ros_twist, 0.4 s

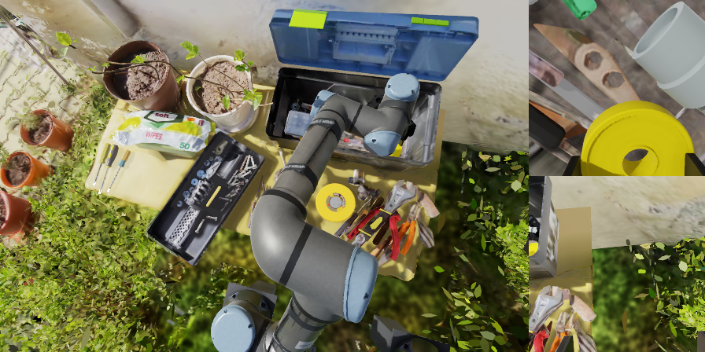R 379 -315 424, 49 1 -87, 1 -100 0, 88. L 610 -57 51, -18 -16 -97, 66 -75 0, 75. Camera 255 134 1118, 17 16 -97, 25 -96 -11

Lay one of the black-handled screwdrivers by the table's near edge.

right_twist: {linear: {x: 0.000, y: 0.000, z: 0.000}, angular: {x: 0.00, y: 0.00, z: 0.00}}
right_gripper: {position: 0.088}
left_twist: {linear: {x: 0.001, y: 0.003, z: 0.050}, angular: {x: 0.01, y: 0.01, z: 0.01}}
left_gripper: {position: 0.072}
